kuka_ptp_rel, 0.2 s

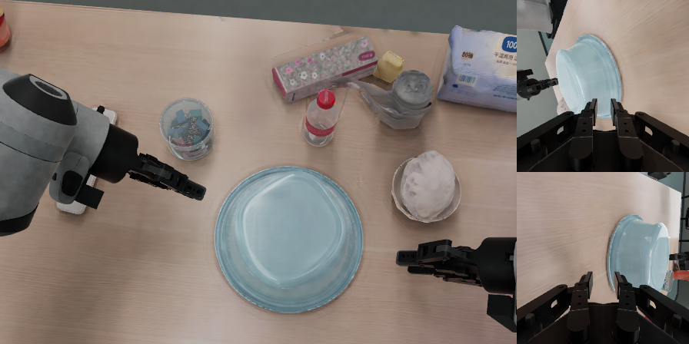R joints 25 6 -50 -163 65 123 64, 284 -242 59, 9 73 -68, 18 66 73, 31. L joints 8 13 -6 -146 -62 120 -149, 371 102 85, -17 -78 -60, 31 54 -78, 20. Camera 142 -16 883, 31 2 -95, 6 -100 0

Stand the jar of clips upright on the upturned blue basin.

R: PTP_REL {A1 -5.73, A2 -7.51, A3 5.31, A4 -0.24, A5 -10.89, A6 1.88, A7 9.96}
R: GRIP(49.7)
L: PTP_REL {A1 -1.18, A2 -1.49, A3 -0.26, A4 0.88, A5 3.10, A6 0.67, A7 -0.23}
L: GRIP(28.8)
